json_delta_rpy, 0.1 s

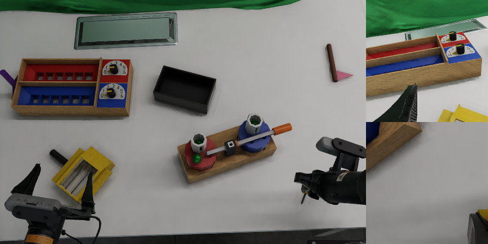R 154 -241 78, 24 23 -94, -25 -92 -29, 15. L 180 272 165, 96 -13 -23, -17 -97 -16, 100. Camera -13 15 858, 39 2 -92, -4 -100 -4

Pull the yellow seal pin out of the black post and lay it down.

{"right": {"position": {"x": -2.0, "y": -5.2, "z": -6.3}, "rotation": {"roll": -1.2, "pitch": 5.9, "yaw": -0.3}, "grip": 0.00}}
